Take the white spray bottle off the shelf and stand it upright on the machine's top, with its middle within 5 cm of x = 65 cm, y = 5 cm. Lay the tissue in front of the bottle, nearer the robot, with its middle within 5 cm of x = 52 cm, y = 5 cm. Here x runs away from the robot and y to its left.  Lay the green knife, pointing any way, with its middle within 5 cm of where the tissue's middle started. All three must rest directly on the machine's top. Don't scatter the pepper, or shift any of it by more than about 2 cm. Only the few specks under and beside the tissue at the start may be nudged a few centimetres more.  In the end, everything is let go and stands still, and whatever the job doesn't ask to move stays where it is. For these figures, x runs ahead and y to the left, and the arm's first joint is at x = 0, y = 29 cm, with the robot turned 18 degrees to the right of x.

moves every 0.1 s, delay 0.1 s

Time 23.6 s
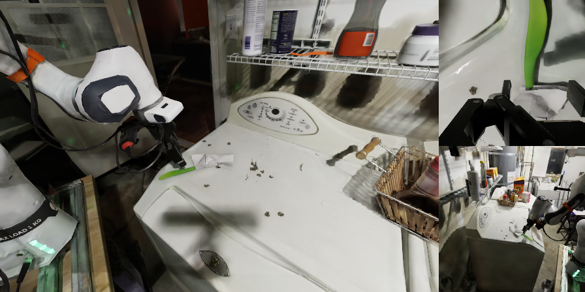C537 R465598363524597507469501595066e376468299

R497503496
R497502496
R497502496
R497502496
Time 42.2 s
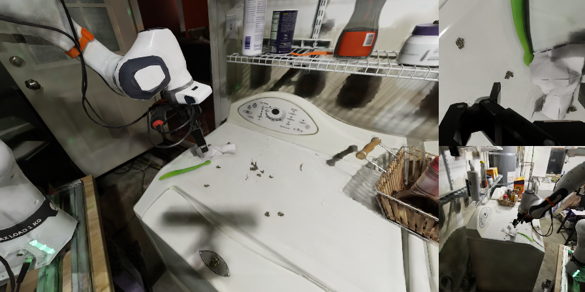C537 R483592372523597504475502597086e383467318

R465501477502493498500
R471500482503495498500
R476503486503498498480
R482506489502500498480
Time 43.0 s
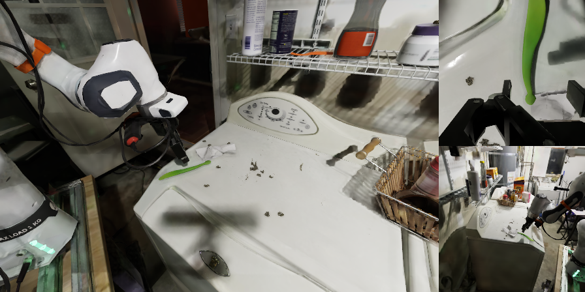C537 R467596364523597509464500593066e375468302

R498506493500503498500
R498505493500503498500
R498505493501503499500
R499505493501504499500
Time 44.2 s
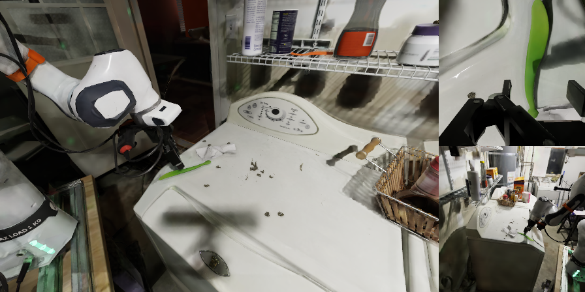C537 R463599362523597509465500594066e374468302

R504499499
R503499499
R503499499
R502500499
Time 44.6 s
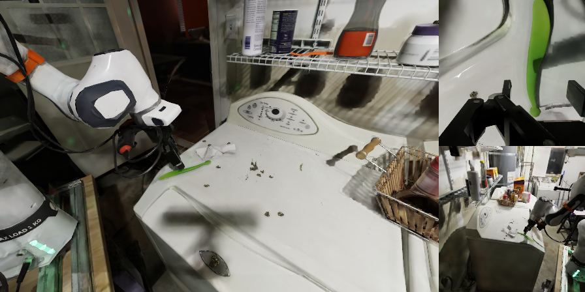C537 R464599361524597508467500594066e374468302

R502500499
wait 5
R506508502
R513515504
R519522507
R522528509
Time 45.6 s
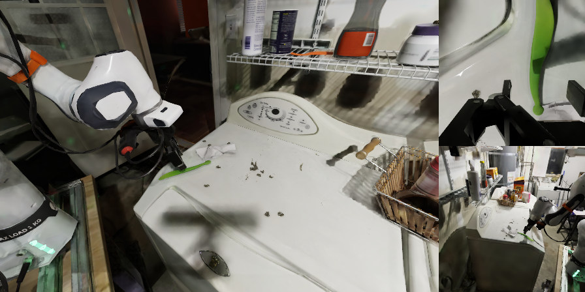C537 R466600361525596509468500595066e375468304

R518527508
R514525506
R509520504
R506516503
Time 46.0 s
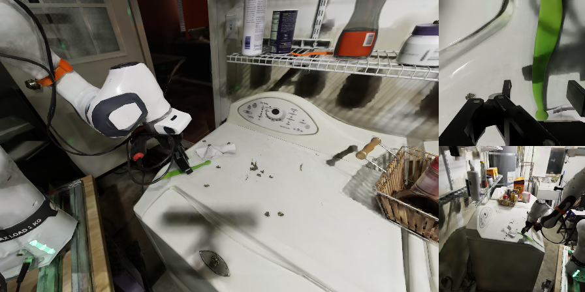C537 R470606363524597509468500595066e382467314

R504510502
R503506502
R503503502
R502502502
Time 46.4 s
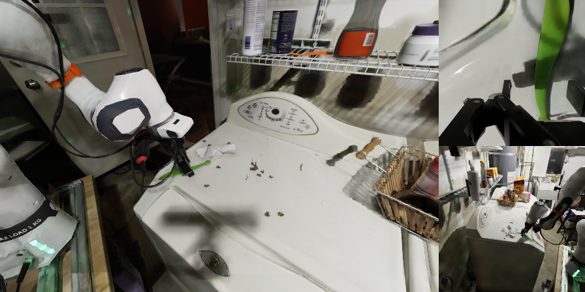C537 R470609362524597508468501595066e384468319

R502502503501499500460
R501502502501499500460
R500502502500499500460
R500502500500500500460
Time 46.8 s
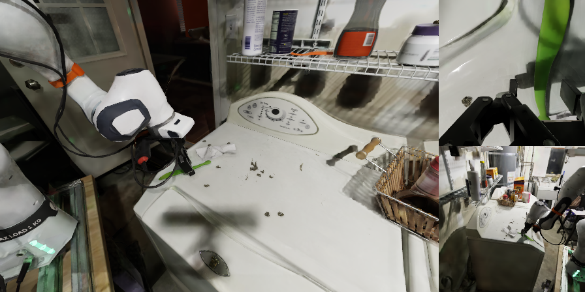C537 R471609363524597509467500594049e385468320

R500501500500500500460
R500500500500500500466
R500499500500500500475
R500500500500500500485
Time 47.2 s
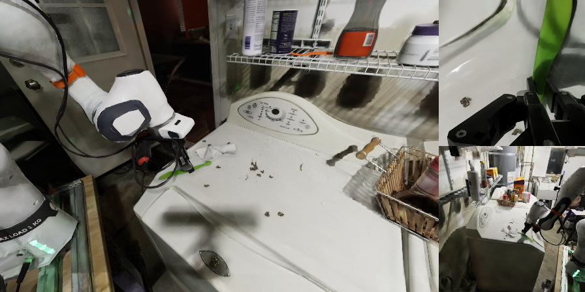C537 R471610363524597509466500594015e385468320

R500500500500500500485
R500500500500500500485
R500500500
R500500500
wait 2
R500484500
R500468500
R501445498
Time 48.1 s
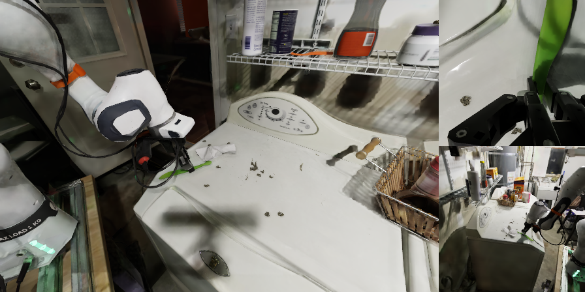C537 R471609363524597508466501594015e384468319

R501427495
R499437494
R496456493502502500490
R493477493
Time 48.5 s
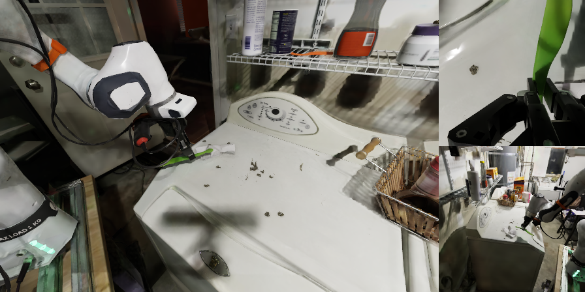C537 R474594364524597509465500594015e378467307

R493491494
R494497494
R494498494
R495498495
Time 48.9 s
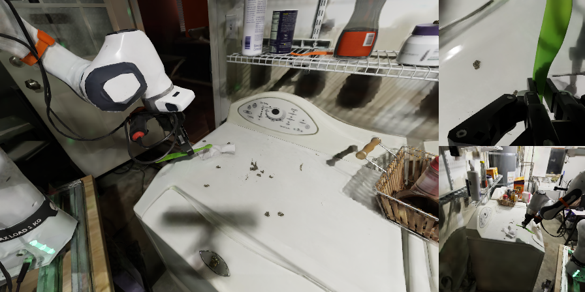C537 R473591363524597509465500594015e375468302

R496497497
R497497498
R498498499
hold
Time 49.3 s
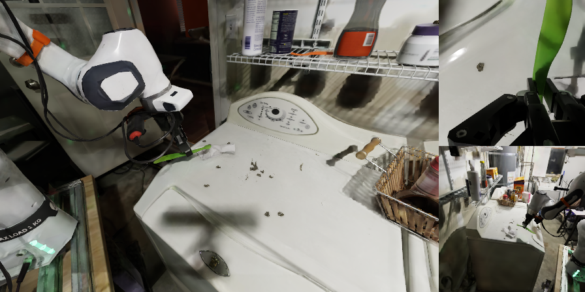C537 R472590362524597508466500594015e374468301

hold
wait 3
R516500501499498499490
R531500501499496498490
R535500501499496498490
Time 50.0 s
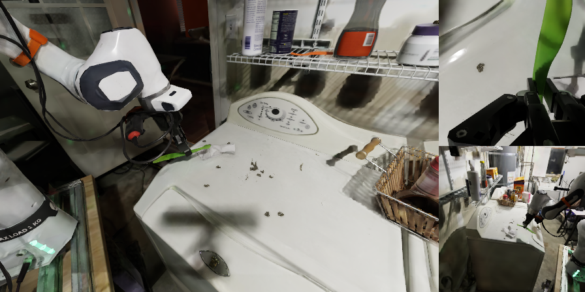C537 R472590362524597509466500594015e374468301

R546501502498494498490
R552502504497493498490
R559502505497492497490
R550502505497493497490
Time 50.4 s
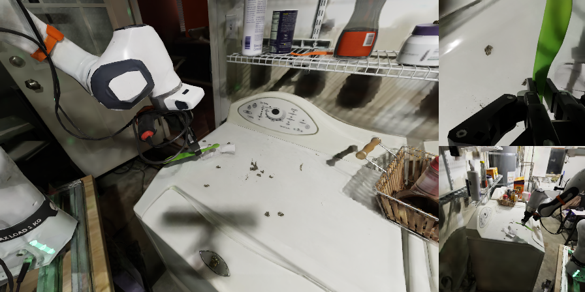C537 R481589361524597510463500593015e378468305

R553502505496493496490
R555502505496493496490
R561501504495492495490
R553500503495493495490
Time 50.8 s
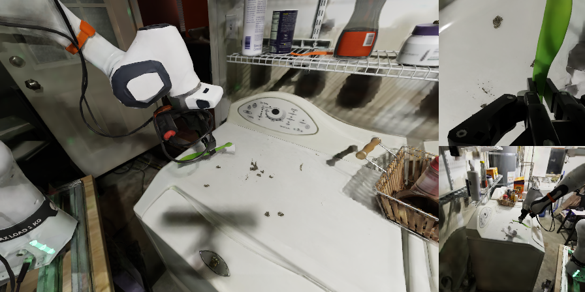C537 R492589361524597511458500591015e384468316

R555501503494493494490
R557501503494492494490
R562501503495492494490
R552502501495493495490
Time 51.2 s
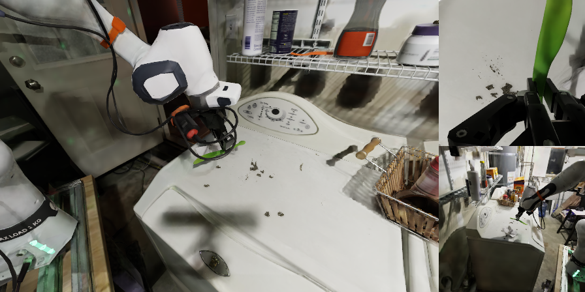C537 R505588362526596510454503589015e389470329

R552504501494493496490
R553505502494492497490
R558505504495492497490
R549505504496493498490
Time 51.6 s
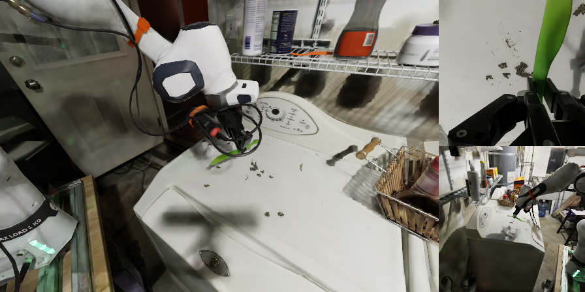C537 R517588361528596509449507586015e395474339

R551507504496493498490
R553508506496492497490
R558509507496491497490
R548509506497492497490
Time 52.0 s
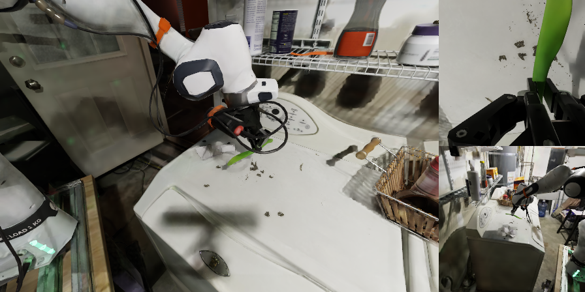C537 R529588361529595508446510583015e402479344

R550511507497492498490
R552512508497492498490
R558512509497491497490
R548513509497492498490
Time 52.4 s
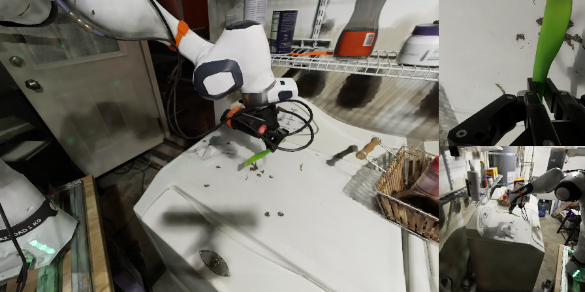C537 R540588360531595507442513580015e410485347

R550515509497492498490
R552515510498492498490
R558515511498491497490
R548515511498492497490
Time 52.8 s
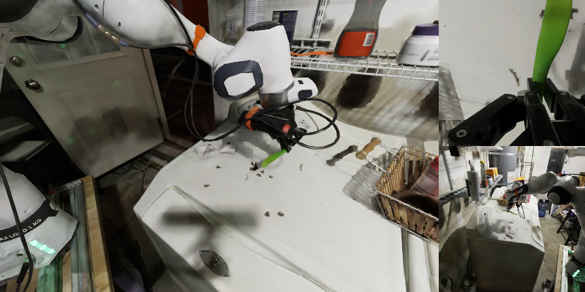C537 R552589360532595506438515577015e418493349

R550517511498491498490
R552518513498490498490
R557518514498490497490
R547517513499491498490
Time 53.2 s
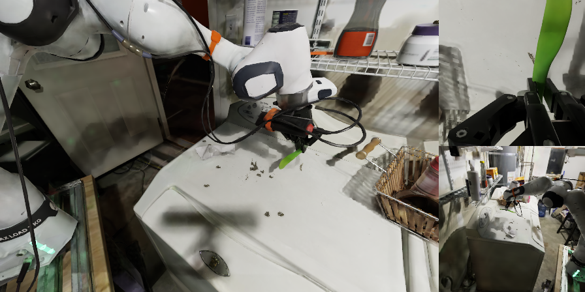C537 R564590360533594506435518574015e426501348

R542528512499492498490
R536534512499492498490
R533537512500493498490
R526538512500494499490
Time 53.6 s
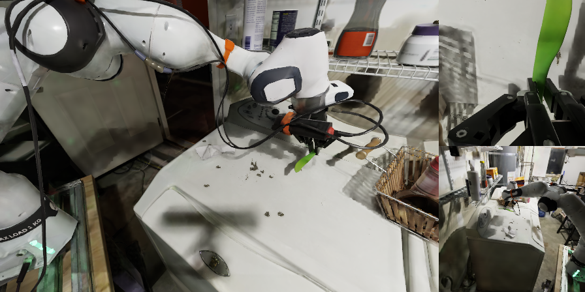C537 R574593359534594505433520571015e434511347

R519536512501494499490
R514533512501495499490
R511529513501495499490
R509525513501495499490
